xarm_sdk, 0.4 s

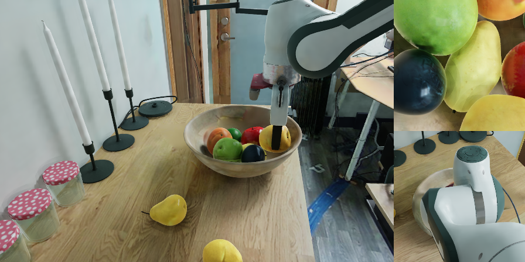R 431 -224 105, 0 1 -100, -12 -99 -1, 79. Camera 526 432 510, 15 -85 -51, -99 -14 -7
arm.set_servo_cartesian([430.8, -223.8, 104.7, -179.7, 0.0, -7.0])
arm.set_gripper_position(838)

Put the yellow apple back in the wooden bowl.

arm.set_servo_cartesian([430.2, -223.2, 113.7, -180.0, 0.2, -7.0])
arm.set_gripper_position(850)
